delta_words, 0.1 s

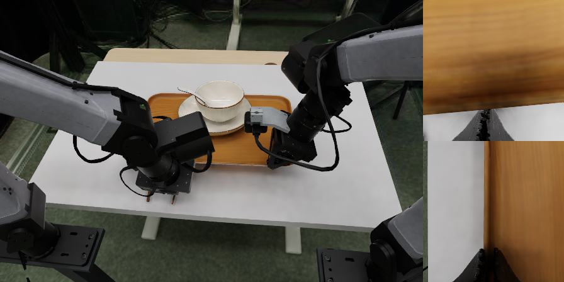R 95 496 343, -43 89 -13, 10 18 98, 9. L -107 543 324, 6 97 25, 98 -2 -18, 3. Camera 560, -5 78 63, 100 6 0

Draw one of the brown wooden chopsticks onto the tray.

R right 1 down 1 near 3 tipnear 1 close 9 L left 3 up 3 near 12 cw 7 close 3
